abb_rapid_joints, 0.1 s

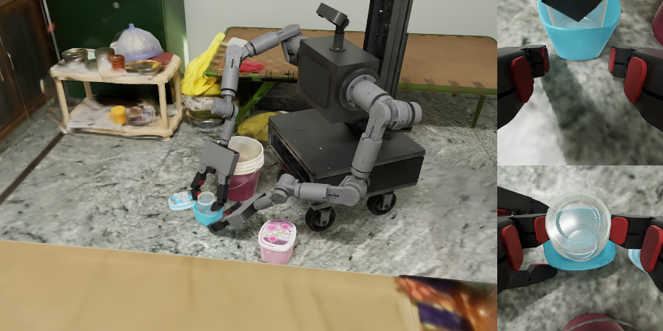R joints -18 92 135 55 -115 24 59, 563 -83 104, 41 23 -88, 50 -86 1, 70. L joints -98 -92 141 -68 -20 29 17, 509 -25 33, 37 -63 -68, -86 -51 0, 106. Camera 911 1474 1402, -28 -78 -56, -94 34 0
T_ROB_R: MoveAbsJ [-17.9,92.1,135.4,54.8,-114.8,23.6,59.0], vmax, fine, tool0;
T_ROB_R: g_MoveTo 70.4;
T_ROB_L: MoveAbsJ [-98.4,-91.8,141.2,-68.2,-20.1,29.1,17.0], vmax, fine, tool0;
T_ROB_L: g_MoveTo 106.0;

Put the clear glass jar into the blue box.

T_ROB_R: g_MoveTo 58.6;
T_ROB_L: MoveAbsJ [-97.9,-91.2,141.1,-70.3,-18.8,31.3,15.8], vmax, fine, tool0;
